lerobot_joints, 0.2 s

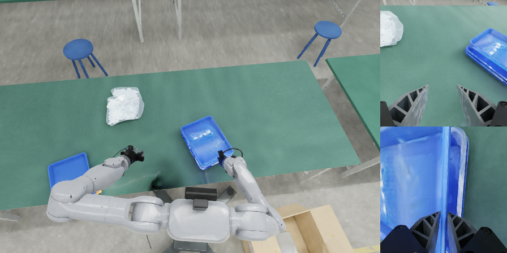R joints -89 -55 65 -111 122 -2 -65, 402 -137 93, 43 24 -87, -75 -43 -50, 7. L joints 94 21 -47 -117 -101 -10 -5, 379 341 215, 70 -29 -65, -24 -95 17, 39. Camera -87 45 1406, 48 1 -88, 6 -100 2
{"right_j1.pos": -88.7, "right_j2.pos": -55.0, "right_j3.pos": 65.2, "right_j4.pos": -110.7, "right_j5.pos": 121.9, "right_j6.pos": -2.4, "right_j7.pos": -64.8, "right_grip.pos": 8, "left_j1.pos": 94.1, "left_j2.pos": 21.3, "left_j3.pos": -46.5, "left_j4.pos": -117.1, "left_j5.pos": -101.0, "left_j6.pos": -9.6, "left_j7.pos": -5.1, "left_grip.pos": 47}

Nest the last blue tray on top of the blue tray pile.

{"right_j1.pos": -88.1, "right_j2.pos": -56.6, "right_j3.pos": 63.7, "right_j4.pos": -106.9, "right_j5.pos": 120.5, "right_j6.pos": -2.0, "right_j7.pos": -63.2, "right_grip.pos": 0, "left_j1.pos": 94.1, "left_j2.pos": 21.3, "left_j3.pos": -46.5, "left_j4.pos": -117.1, "left_j5.pos": -101.0, "left_j6.pos": -9.7, "left_j7.pos": -5.1, "left_grip.pos": 48}
